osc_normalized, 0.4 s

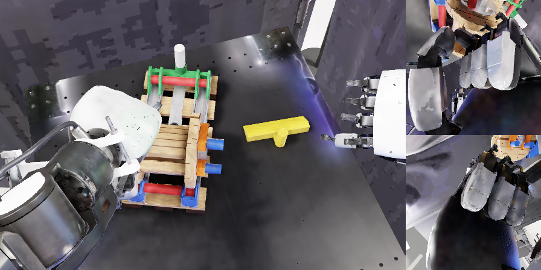R 388 -206 160, 0 25 -97, -42 -88 -23, 24, tips 33 95 71, 33 45 76, 25 75 6, 39 75 -6, 52 74 -22. L 449 91 134, -7 -20 -98, 93 -37 1, 0, tips 23 -80 64, 23 -53 66, 23 -72 9, 39 -70 -3, 56 -67 -12. Camera 171 74 698, 47 -14 -87, -29 -96 0

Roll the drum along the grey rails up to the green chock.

[0.000, 0.002, 0.002, 0.004, 0.000, 0.000, 0.35, 0.000, 0.000, 0.000, 0.000, 0.000, 0.000, 0.000, 0.000, 0.000, 0.000, 0.000, 0.000, 0.000, 0.000, 0.000, 0.084, -0.011, -0.048, 0.000, 0.009, -0.003, 1.00, 0.000, 0.000, 0.000, 0.000, 0.000, 0.000, 0.000, 0.000, 0.000, 0.000, 0.000, 0.000, 0.000, 0.000, 0.000]
